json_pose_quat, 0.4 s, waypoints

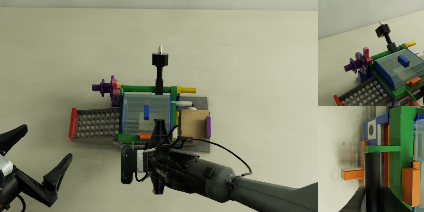R 231 -5 88, 42 25 -87, 90 -1 43, 14. L 181 190 275, 81 -48 -32, -51 -86 -1, 99. Camera 3 2 849, 42 -3 -91, 0 -100 4
{"right": {"position": [0.231, -0.005, 0.088], "rotation": [0.069, 0.667, 0.701, 0.241], "gripper": 0.014}, "left": {"position": [0.181, 0.190, 0.275], "rotation": [0.153, 0.783, -0.218, 0.562], "gripper": 0.099}}

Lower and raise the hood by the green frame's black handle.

{"right": {"position": [0.232, -0.006, 0.079], "rotation": [0.064, 0.668, 0.701, 0.242], "gripper": 0.011}, "left": {"gripper": 0.100}}
